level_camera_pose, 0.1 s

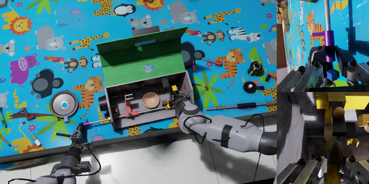R 159 1297 493, -15 71 69, -98 -1 -21, 16. L -254 1331 343, 7 48 87, 11 87 -49, 16. Camera 1605, 0 93 36, 100 0 0
R540824373485571569402499479016 L437833336507548587511587451016

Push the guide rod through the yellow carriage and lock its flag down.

R540824373485571569402499479000 L439832336507548587511587451000
